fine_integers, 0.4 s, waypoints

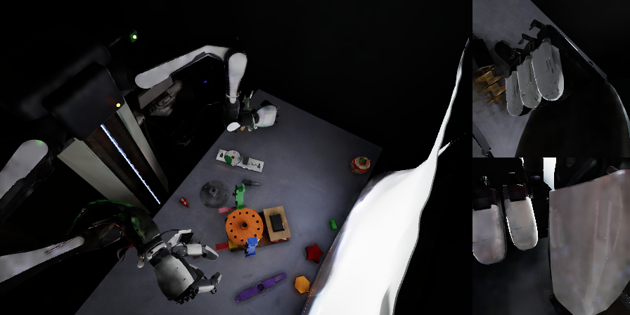R 463 -121 222, 59 64 -50, -74 67 -2, 29, tips 9 97 78, 9 43 83, 20 75 15, 38 74 5, 55 71 -2. L 215 537 16, -36 50 -79, 81 59 0, 32, tips 23 -100 76, 22 -41 77, 18 -72 14, 37 -71 3, 52 -70 -7. Camera 555 -161 951, -28 41 -87, 83 56 0
46283,-12092,22177,-8769,19411,4804,2877,923,9715,7770,914,4310,8285,1957,7450,1452,3777,7352,533,5526,7060,-232,21478,53687,1602,-11386,-22541,-3936,3249,2252,-9980,7586,2186,-4091,7674,1843,-7250,1393,3664,-7147,252,5164,-7022,-654

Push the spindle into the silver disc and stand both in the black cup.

46288,-12092,22176,-8762,19433,4802,3552,931,9652,7758,921,4374,8266,1956,7450,1451,3777,7352,533,5527,7060,-230,21421,53636,1334,-11400,-22530,-3917,0,2350,-9046,7337,2230,-4872,7407,1843,-7250,1393,3666,-7147,254,5166,-7022,-650
